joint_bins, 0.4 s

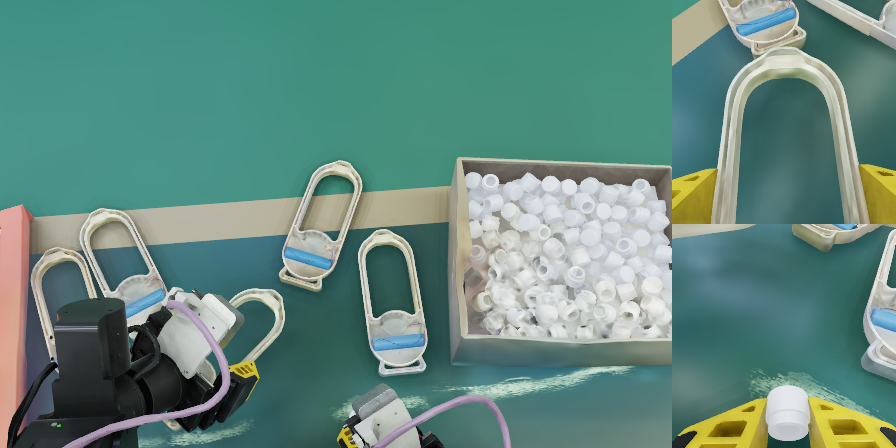R joints 64 84 7 39 32 20, 198 -19 22, 77 38 -52, 46 -89 3, 19. L joints -2 74 26 -4 32 33, 285 131 60, 50 -55 -66, -73 -69 2, 68. Camera 57 24 806, 44 -4 -90, -9 -100 0

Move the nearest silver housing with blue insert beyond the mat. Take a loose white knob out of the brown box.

128 130 128 127 128 128 19 129 128 128 129 129 130 147
